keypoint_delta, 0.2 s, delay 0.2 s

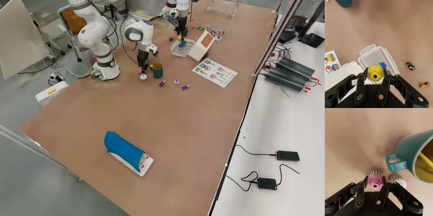R -184 827 972, -22 97 -14, 53 0 -85, 53. L 128 725 1230, 1 100 2, -51 -1 86, 52. Camera 858, -2 81 59, 100 3 0

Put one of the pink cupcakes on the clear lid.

R500500500498500504503500497 L489531489502501493498499501
